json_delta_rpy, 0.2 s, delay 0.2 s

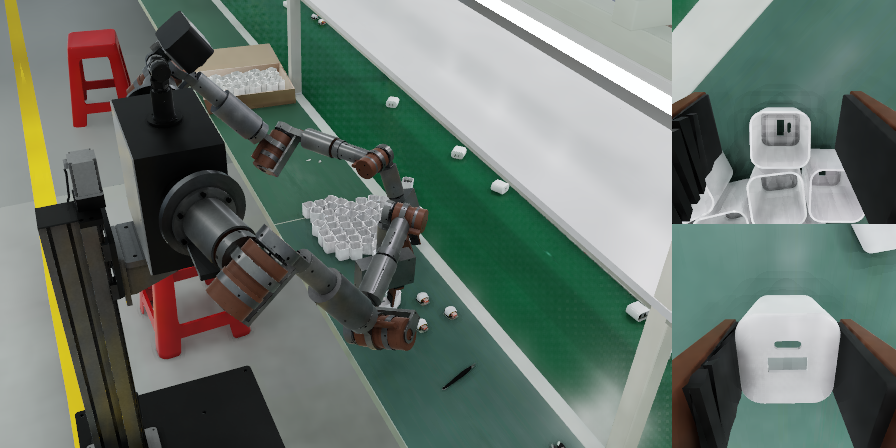R 420 -105 75, 1 5 -100, 100 0 1, 34. L 593 83 79, 23 -25 -94, -72 -69 1, 48. Camera -241 -1458 1342, 30 77 -56, 93 -37 0

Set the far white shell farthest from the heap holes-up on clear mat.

{"right": {"position": {"x": 0.3, "y": -0.7, "z": -1.4}, "grip": 0.41}, "left": {"position": {"x": 0.2, "y": -0.6, "z": -2.4}}}
